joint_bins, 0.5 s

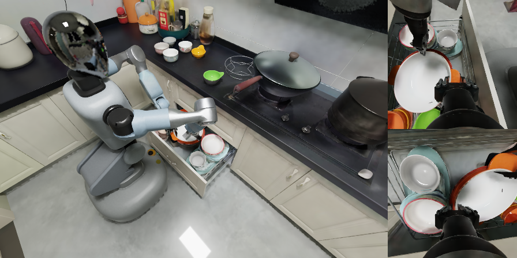R joints -147 -56 62 95 -34 -6 -23, 463 -212 204, 32 8 -94, 7 99 11, 20. L joints 151 79 -74 -96 -74 22 1, 325 -80 224, -3 -36 -93, -100 9 -1, 44. Camera -108 -725 1334, 43 43 -79, 72 -70 1

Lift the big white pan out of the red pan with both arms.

128 128 128 128 128 128 128 49 116 123 117 139 123 134 177 0
